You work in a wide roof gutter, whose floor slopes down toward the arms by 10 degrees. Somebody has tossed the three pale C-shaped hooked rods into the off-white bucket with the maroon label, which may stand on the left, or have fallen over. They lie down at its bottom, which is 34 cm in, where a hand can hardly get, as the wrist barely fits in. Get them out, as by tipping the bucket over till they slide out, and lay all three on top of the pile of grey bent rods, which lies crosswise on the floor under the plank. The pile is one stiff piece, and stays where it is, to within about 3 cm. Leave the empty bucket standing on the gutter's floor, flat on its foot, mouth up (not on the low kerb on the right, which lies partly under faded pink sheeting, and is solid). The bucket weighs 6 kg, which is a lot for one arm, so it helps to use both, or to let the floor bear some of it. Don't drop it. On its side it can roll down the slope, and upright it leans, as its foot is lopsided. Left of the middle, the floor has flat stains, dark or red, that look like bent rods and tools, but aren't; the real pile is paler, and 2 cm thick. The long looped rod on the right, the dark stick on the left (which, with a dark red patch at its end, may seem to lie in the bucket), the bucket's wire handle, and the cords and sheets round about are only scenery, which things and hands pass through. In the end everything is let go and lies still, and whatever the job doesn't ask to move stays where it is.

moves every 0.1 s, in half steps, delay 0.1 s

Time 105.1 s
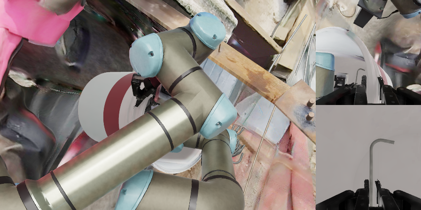C568 R474805359441580506423442527012 L488717339455588485412459523021

R497504500
R497504500
R497504500
R497504500
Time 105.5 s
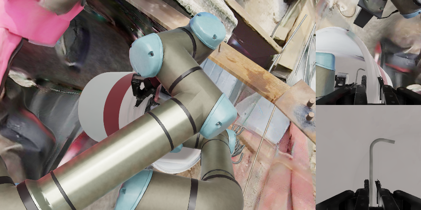C568 R473806359441580506423442527012 L488717339455588485412459523021

R497504500
hold
hold
hold
